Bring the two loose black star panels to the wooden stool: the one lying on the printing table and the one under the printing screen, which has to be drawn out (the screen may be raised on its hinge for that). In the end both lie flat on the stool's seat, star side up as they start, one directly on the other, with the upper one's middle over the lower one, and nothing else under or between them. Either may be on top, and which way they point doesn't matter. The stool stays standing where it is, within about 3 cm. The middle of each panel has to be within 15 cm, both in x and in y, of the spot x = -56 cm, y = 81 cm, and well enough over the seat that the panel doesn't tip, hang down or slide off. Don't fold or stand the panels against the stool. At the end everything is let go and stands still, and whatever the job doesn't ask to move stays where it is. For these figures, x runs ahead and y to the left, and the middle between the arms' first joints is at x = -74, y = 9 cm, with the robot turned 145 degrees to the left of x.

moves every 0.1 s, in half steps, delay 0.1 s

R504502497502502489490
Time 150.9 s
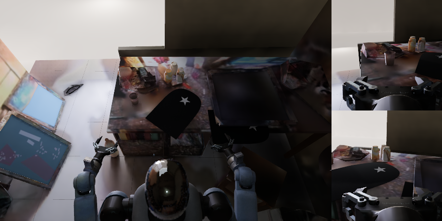C556 R576766385473529592596497529104e589775231 L414764382524525594597500475104e406777228

R510506496504502477490
R513516492507502460474e528446463
R520522488509504448479e529434454
R519540482508506438470
R523546482511506433480
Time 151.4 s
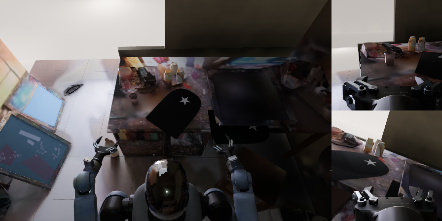C556 R581768384484529594592469525078e593767224 L414764382524525594597500475104e406777228

R521558480511504433477
R527568481511506433486
R531578480511508433485
R533584478509508434491
R531588478508506440492
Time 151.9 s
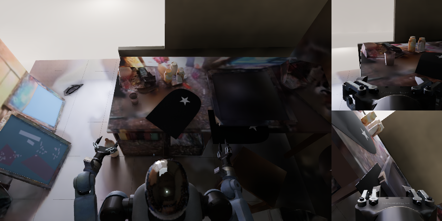C556 R590782379510516598548413509045e593757217 L414764382524525594597500475104e406777228

R531586480507506444495
R530574485504506455500
R525560490504506465500
R519542493503504473500
R515534493503502479500
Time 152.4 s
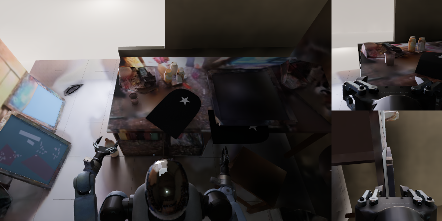C556 R597797376519503598507400502038e593760218 L414764382524525594597500475104e406777228

R510518498502502489500
R504510499
hold
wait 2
R506500523
R510500545
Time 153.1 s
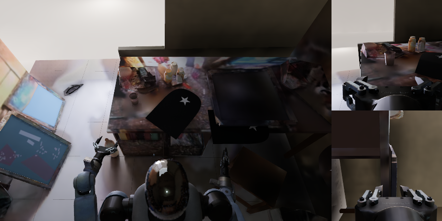C556 R598801376520501598501400501038e593763221 L414764382524525594597500475104e406777228

R515498564502500498491
R516500570502500498491
R514498558500500500487
R509500543500500500492
R506502521500500500472
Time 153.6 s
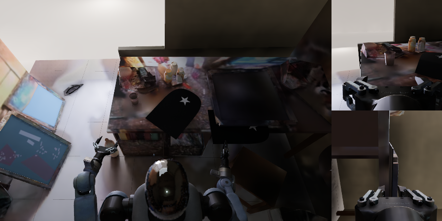C556 R601801390520500598500400500026e596770230 L414764382524525594597500475104e406777228

R503502508500500500476
R500502500500500500486
hold
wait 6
R507500481
R513500459
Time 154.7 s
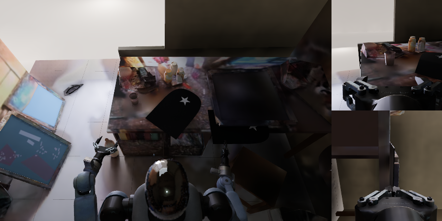C556 R602801391520500598500400500002e596770231 L414764382524525594597500475104e406777228

R526502425
R532502401
R540504388
R539502384
R541502383
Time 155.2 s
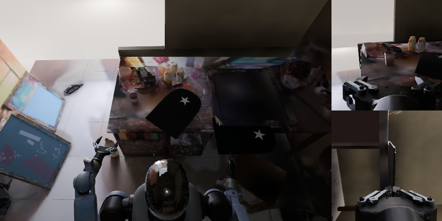C556 R609801370520499598500400499002e594757217 L414764382524525594597500475104e406777228

R541502383
R543502383498508498499
R542504381498512498499
R537508386496514501499
R540510392496514501499
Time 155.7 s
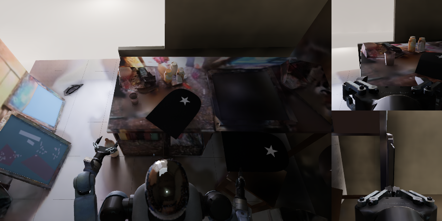C556 R618800341525499597500400499002e586740204 L414764382524525594597500475104e406777228

R533530411498512500499
R530554426498512500499
R522592450498512500499
R517616469498512500499
R512632488498508500499
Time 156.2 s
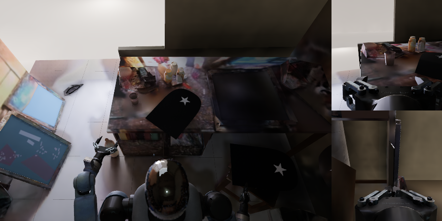C556 R625813322535500594500400500002e579741201 L414764382524525594597500475104e406777228

R510636498498506500499
R508628509498506500499
R504620511498506500499
R501596508e505568552
R501580504e508552547
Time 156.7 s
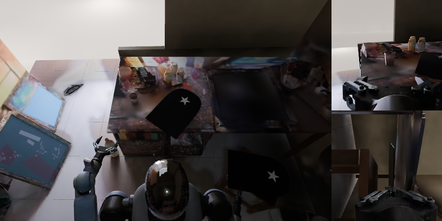C556 R626843324540500592500400500002e577765213 L414764382524525594597500475104e406777228

R504558499
R502542500
R502520498
R500508498
hold
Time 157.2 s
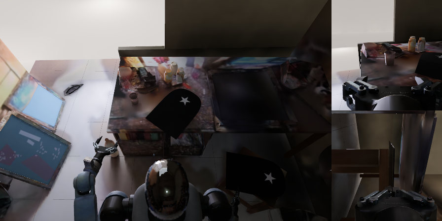C556 R627854324540501591500400501002e577772220 L414764382524525594597500475104e406777228

hold
hold
R500500498500500500536
R500500498500500500536
R497502496500500500528
R497502496500500500510
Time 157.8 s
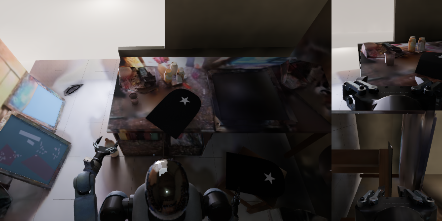C556 R627854324540500592500400501028e577772220 L414764382524525594597500475104e406777228

R493502481
R484500464
R472502442
R462500431
R447486450498494500500e497464468
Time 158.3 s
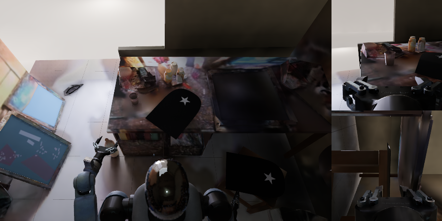C556 R623853316540500592500400500037e575770217 L414764382524525594597500475104e406777228

R435472475498488500500e507458468
R416452504500484502500
R398442522500482502500
R391436541500480502500
R393436553502480502500
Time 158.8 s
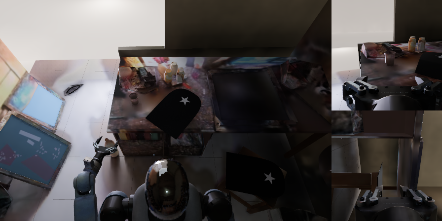C556 R605846313531501595500400501037e575761209 L414764382524525594597500475104e406777228

R397436564502480500500
R398440570502480500500e531478501
R403440575502482502500e534488508
R404442579500482502500
R407442583502482502500
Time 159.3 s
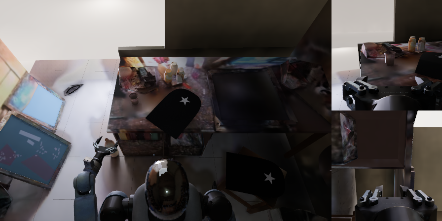C556 R577831331512501599499400502037e580755208 L414764382524525594597500475104e406777228

R409442585502484502500
R412444590502484502500
R412442592502484502500
R415442594504484501500
R415442594504484501500
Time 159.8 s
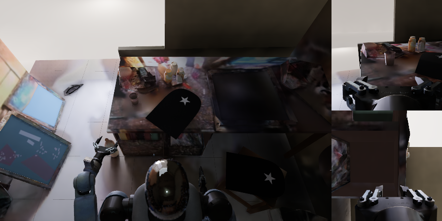C556 R554819353497502600499400502037e585760214 L414764382524525594597500475104e406777228

R417446595502484502500
R417444595502486502500
R422446590502486502500
R427448584502486502500e506556570
R439458569502488502500
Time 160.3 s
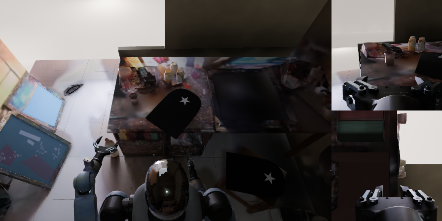C556 R533807376484502599500400502037e586774227 L414764382524525594597500475104e406777228

R449464557504490499500
R464476541502494500500
R474482529
R486492513
R495494505
